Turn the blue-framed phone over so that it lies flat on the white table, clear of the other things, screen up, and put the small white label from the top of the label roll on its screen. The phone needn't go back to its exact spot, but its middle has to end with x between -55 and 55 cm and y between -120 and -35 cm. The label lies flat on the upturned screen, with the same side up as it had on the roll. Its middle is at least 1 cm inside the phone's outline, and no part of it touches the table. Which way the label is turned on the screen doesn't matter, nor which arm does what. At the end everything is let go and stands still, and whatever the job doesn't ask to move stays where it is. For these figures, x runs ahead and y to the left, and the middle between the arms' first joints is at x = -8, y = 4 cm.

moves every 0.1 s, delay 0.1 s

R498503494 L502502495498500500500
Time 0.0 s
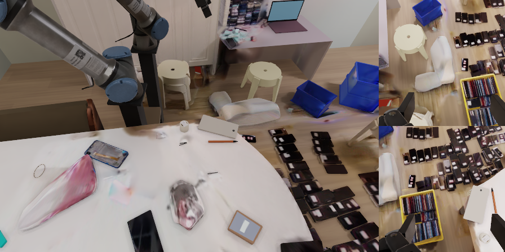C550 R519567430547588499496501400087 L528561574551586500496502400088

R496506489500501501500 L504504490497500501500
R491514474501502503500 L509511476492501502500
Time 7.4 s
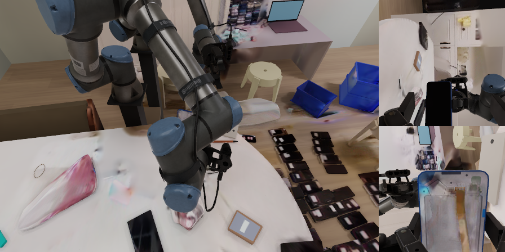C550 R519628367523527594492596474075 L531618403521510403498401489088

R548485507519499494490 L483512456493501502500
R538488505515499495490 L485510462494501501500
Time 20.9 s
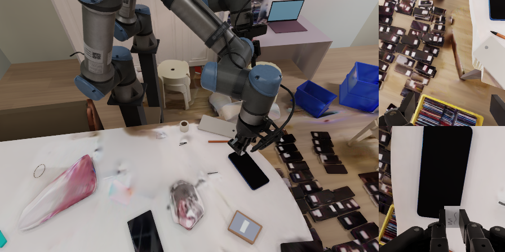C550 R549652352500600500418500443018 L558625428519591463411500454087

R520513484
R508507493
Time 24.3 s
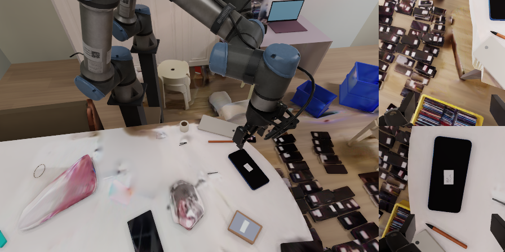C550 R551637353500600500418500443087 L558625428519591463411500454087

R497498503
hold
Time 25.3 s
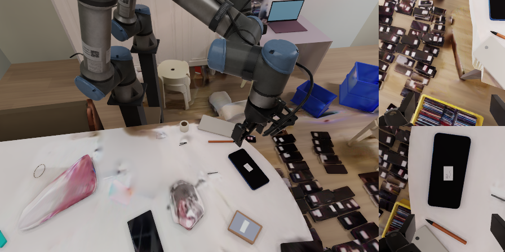C550 R550636354500600500418500443087 L558625428519591463411500454087

hold
hold
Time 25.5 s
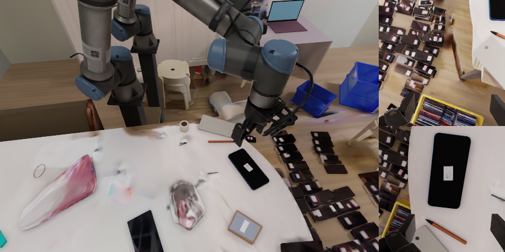C550 R550636354500600500418500443087 L558625428519591463411500454087

hold
hold
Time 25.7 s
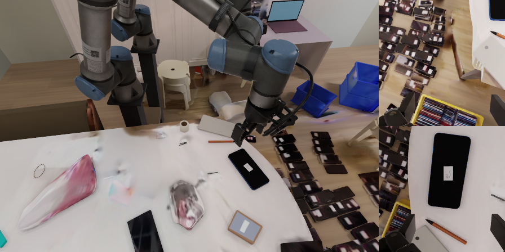C550 R550636354500600500418500443087 L558625428519591463411500454087

done
